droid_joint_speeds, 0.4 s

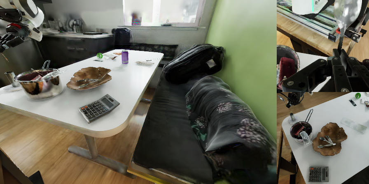R joints 43 39 5 -89 7 70 12, 262 347 207, -70 -52 -49, -58 81 -3, 9. Camera 262 -508 314, 67 55 -50, 65 -76 3

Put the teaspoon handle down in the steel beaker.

[0.01, 0.14, 0.01, 0.07, 0.01, 0.01, 0.01, 1.00]
